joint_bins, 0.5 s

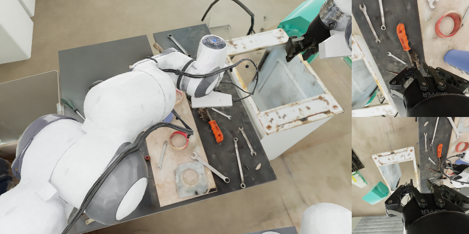R joints 83 -60 -69 -116 -59 96 26, 541 -423 335, 17 -1 -99, 0 100 -1, 49. L joints -33 44 -8 -83 6 127 -39, 555 -156 71, -1 -2 -100, 8 100 -2, 28. Camera 117 8 843, 46 -6 -89, -12 -99 0

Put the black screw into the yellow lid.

128 128 128 128 128 128 128 138 107 114 129 108 126 134 78 66
